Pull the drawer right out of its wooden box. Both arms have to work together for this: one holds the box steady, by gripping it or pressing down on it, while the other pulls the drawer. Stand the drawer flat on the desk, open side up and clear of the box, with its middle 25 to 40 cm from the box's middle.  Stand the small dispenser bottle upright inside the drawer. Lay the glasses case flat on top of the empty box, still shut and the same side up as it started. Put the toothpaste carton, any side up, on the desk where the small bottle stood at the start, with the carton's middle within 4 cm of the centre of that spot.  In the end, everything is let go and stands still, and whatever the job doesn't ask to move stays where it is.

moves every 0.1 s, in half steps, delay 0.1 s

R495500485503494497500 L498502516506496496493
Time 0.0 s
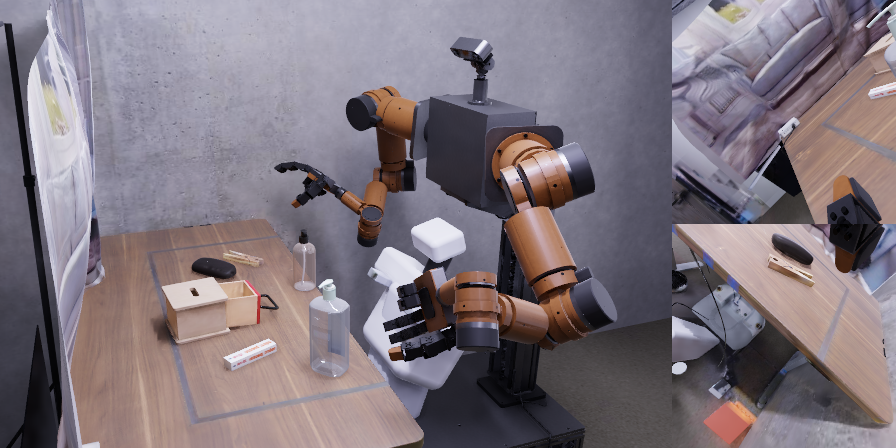C521 R465688829426561473534500406150e552682863 L531690569413537469467501594151e616673555

R490498469508486494500 L496504535514494490493
R482496436516472491500 L488508570527488484483e501510515
R473496408522460486500 L481510602538480477483e502518530
R466494391525452483495 L475512620543476473480
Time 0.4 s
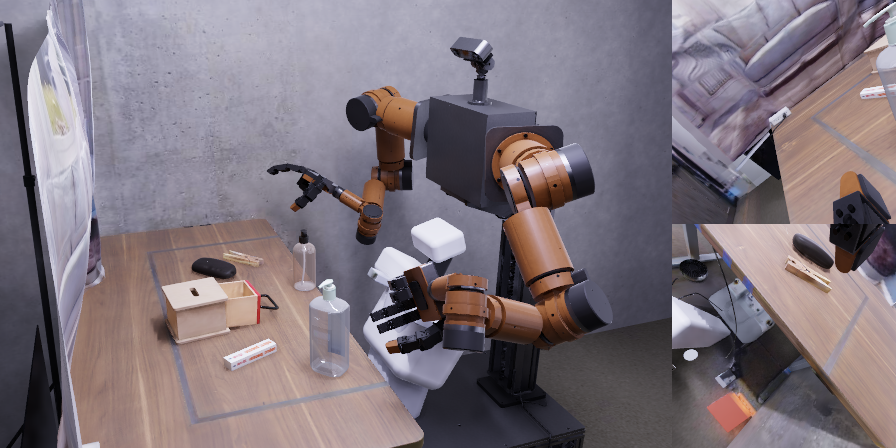C521 R462688818435569468549506413150e548681866 L529692581420551468458490590127e614676560

R461492381530448481495 L461510630545472473480
R459490380529448483500 L447504628541470478482
R458492377527448482500 L436502622536470481482
R455492380527448482495 L424498613531470483485
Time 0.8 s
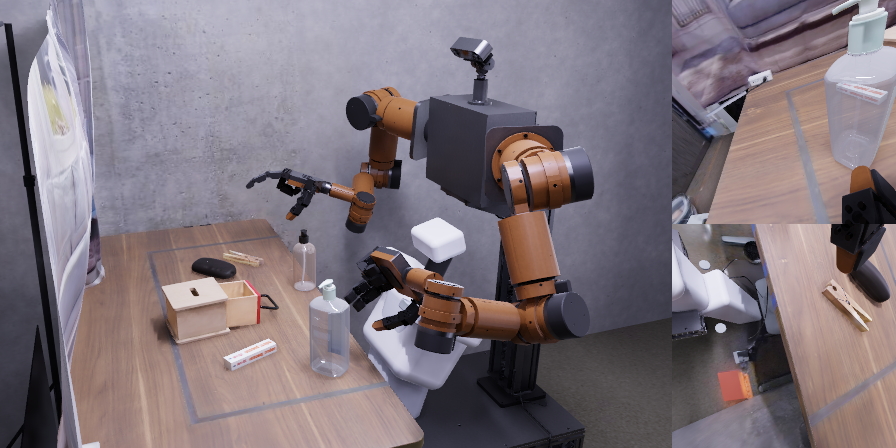C521 R454688791461585465580513442146e536679871 L520694608440576473435474571089e610683578

R453490380526450481495 L414492608525468488485
R449490378527452484500 L407490601523464489490
R449490378524454485500 L403490595521464488489
R454488378524458485500e403488426 L400492592521462488492
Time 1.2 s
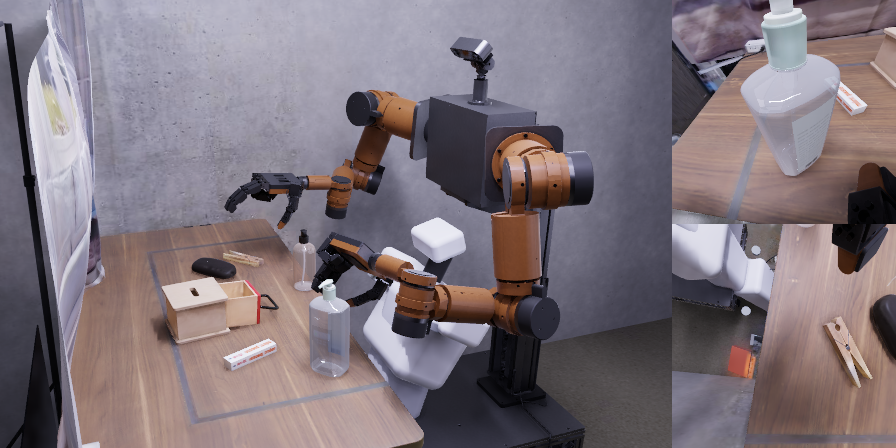C521 R444689764488596476598507480140e516676867 L500693631457586475416471545063e603686602

R459484375526462486500 L396492591524458487493
R465482371526464486500 L394494590526458486495
R468480368525464488500 L394494590526458486495e464458591
R472478367527466488495 L395494588525456483495e460450579
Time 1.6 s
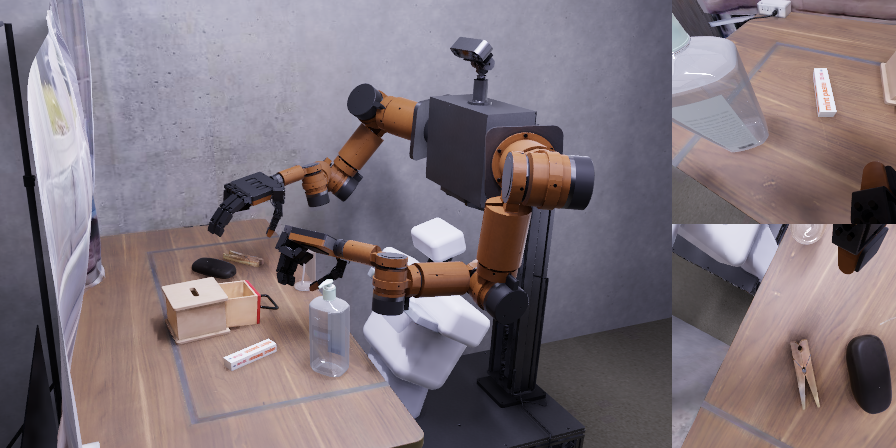C521 R435688736504600497599496511140e493668847 L476693650475595479403476509050e595680627

R472478369527468488495 L393496588525456483500
R476478379524472492500 L399492581526458486500
R481478390522476493500 L408492574522462486500e426442512
R489484422515482495500 L436494550514476490500
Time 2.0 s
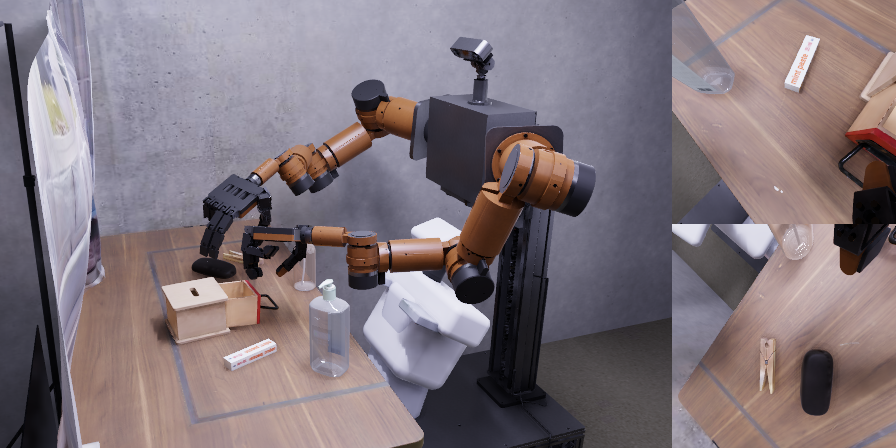C521 R430686709511597521593482532135e477648822 L453693667493600493405491471045e584669638

R493486453507490498500 L460488529508488496500
R495494479 L482496510504492499500
R500496494 L496498505
hold
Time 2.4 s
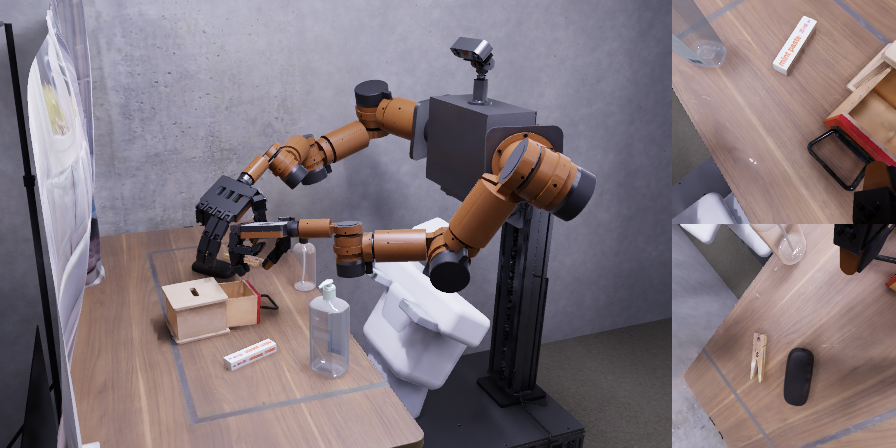C521 R429684700512596526591479537135e476637809 L446692672496600499408496461045e575663636

hold
hold
R494512498 L494512498497500503500
R491524495 L488522498495502507500
R486540491503502499500 L484548492490504511500
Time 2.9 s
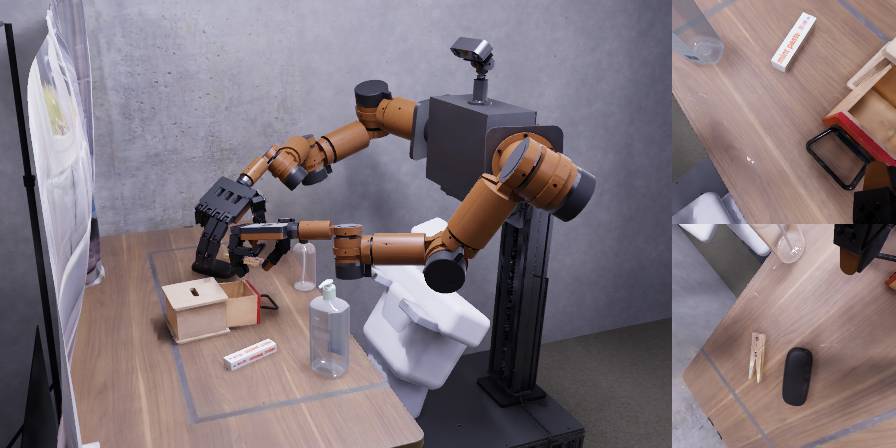C521 R428685700512596526591479537135e477637808 L445694673495600499408495461045e572663630

R481550489 L478568490488502515500
R490536492 L481564487488502511500e454446473
R499522497 L493556491492502504500
R500516500 L499538497
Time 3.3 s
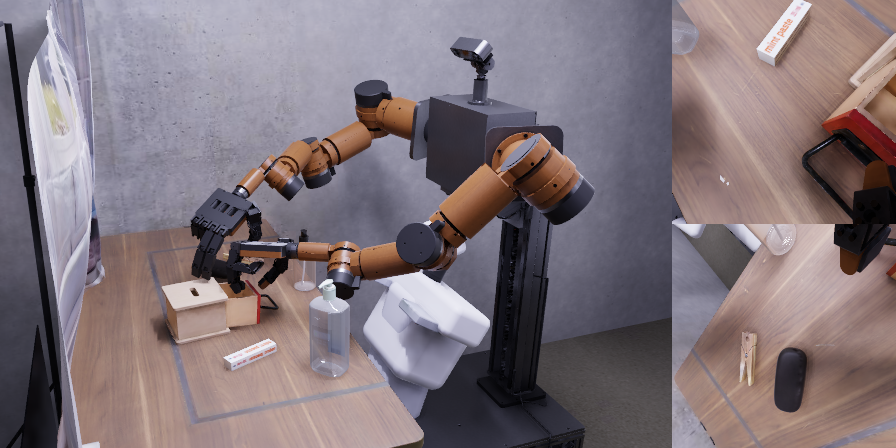C521 R425694698512595527591478536135e480639804 L442708672489599495408488462046e562655616

R500514500 L498526499
R500510500 L500512500497500501479
L503502499497500501479
L504502501500500500488
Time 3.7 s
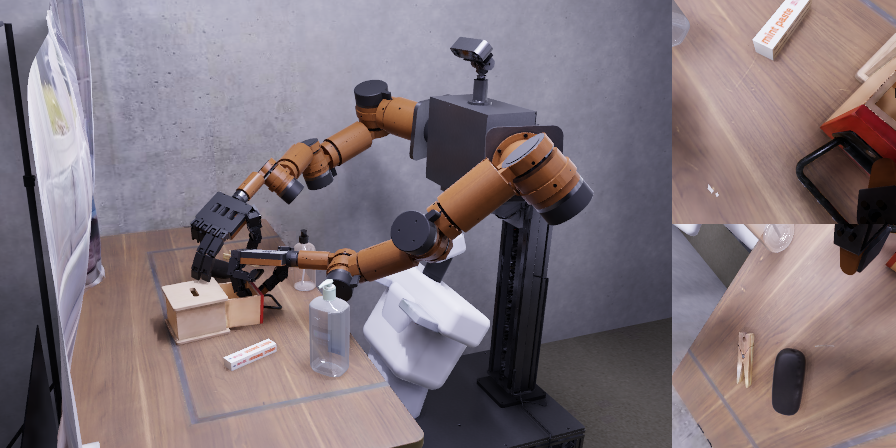C521 R425696698512595527591478536135e481640803 L442712672488599494408486463024e560651619

L504502501500500500488
L503500503500500500494
L504500501
hold
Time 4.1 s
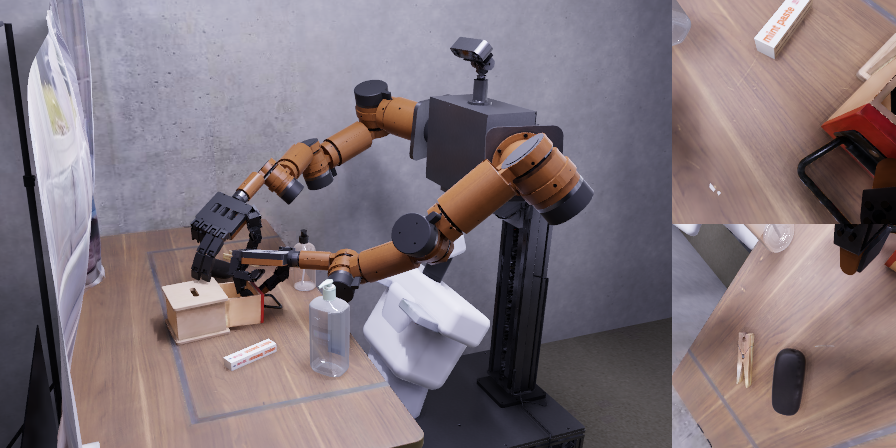C521 R425696698512595527591478536135e481640803 L443712672488599493408486463006e560652619

hold
hold
hold
hold
